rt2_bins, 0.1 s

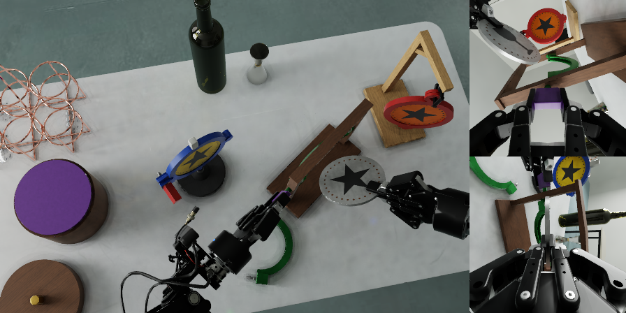R 357 -242 195, 51 70 -50, 51 21 83, 7. L 374 -79 130, 61 -79 0, 28 22 -93, 33. Camera 202 34 1011, 29 -4 -96, -14 -99 0

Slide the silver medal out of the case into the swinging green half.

0 133 129 126 124 121 129 255 128 128 128 140 113 128 255
